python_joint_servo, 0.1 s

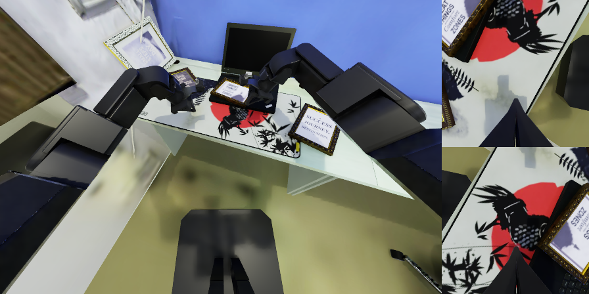R joints -61 19 49 -52 -34 77 50, 656 -90 108, 5 45 -89, 98 15 13, 0. L joints 46 -29 -38 77 45 -56 -71, 619 140 109, 23 -40 -89, -97 -15 -18, 0. Torso joints 80. Base. Camera 219 25 494, 50 1 -86, 0 -100 -1
right.servo_j([-1.063, 0.325, 0.851, -0.905, -0.601, 1.347, 0.879])
right.gripper.move(0.000)
left.servo_j([0.804, -0.498, -0.666, 1.335, 0.793, -0.985, -1.232])
left.gripper.move(0.000)
torso.move(0.080)
base.move(0.000, 0.000, 0.000)

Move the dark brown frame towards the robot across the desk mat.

base.move(0.010, -0.002, 0.012)
